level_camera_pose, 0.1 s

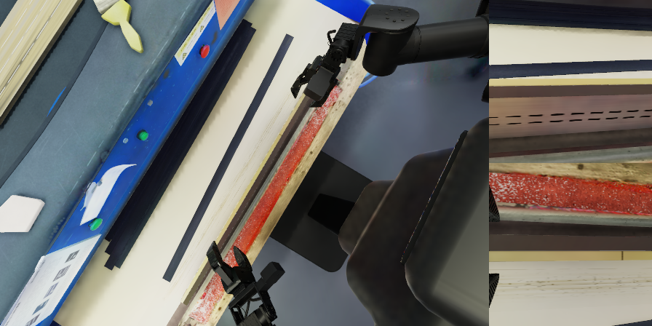R 196 786 245, -15 95 -26, -86 0 51, 52. L -75 773 -211, -41 68 61, 61 70 -37, 95. Camera 861, 0 100 5, 100 0 0
R549697311485595474414500551052 L481693197459568561561570463095

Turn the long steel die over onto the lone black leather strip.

R548698311484595474414500551052 L481695197458568561561570463095
